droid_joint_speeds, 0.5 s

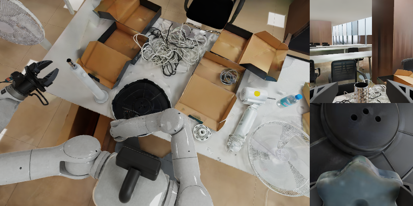R joints -6 -115 -36 -87 155 -6 -76, 261 154 84, 47 -9 -88, 40 -87 30, 64. L joints -134 -42 177 -94 -127 -33 -77, 280 521 505, 89 -46 7, -46 -89 0, 59. Camera 100 -35 1120, 29 12 -95, 37 -93 0

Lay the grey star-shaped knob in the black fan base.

[-0.21, -0.05, -0.03, 0.18, -0.14, 0.06, -0.03, 0.74, 0.00, 0.00, 0.00, 0.00, 0.00, 0.00, 0.00, 0.33]
